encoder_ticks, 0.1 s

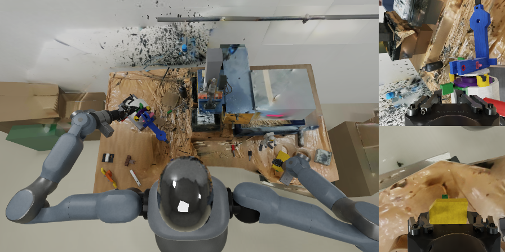R joints -17 -23 -59 120 -53 18 -28, 205 -522 40, 20 -13 -97, 55 84 1, 70. L joints -45 3 79 -112 11 -28 33, 479 279 257, 54 -53 -65, -37 55 -75, 23. Camera -16 -15 1283, 36 1 -93, -1 -100 -1
1849,1791,1372,3416,1443,2248,1729,70,1531,2080,2950,769,2177,1728,2425,23

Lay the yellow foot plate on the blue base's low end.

1860,1773,1396,3427,1476,2276,1719,54,1532,2090,2952,758,2204,1705,2402,26
